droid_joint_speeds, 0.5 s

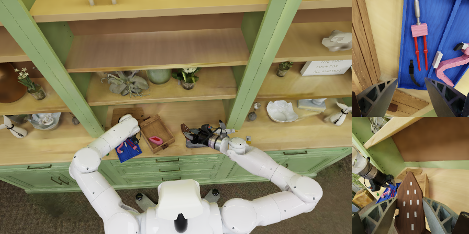R joints -9 -9 -10 -120 102 8 8, 474 -77 224, 58 74 -34, 61 -68 -41, 40. L joints -16 -52 42 -79 11 -12 -55, 566 287 66, 30 18 -94, -53 85 0, 43. Camera -85 4 1265, 54 -2 -84, -7 -100 -2

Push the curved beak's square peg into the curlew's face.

[0.00, 0.00, 0.00, 0.00, 0.00, 0.00, 0.00, 1.00, 0.06, -0.04, 0.00, 0.08, 0.00, -0.01, 0.03, 0.77]
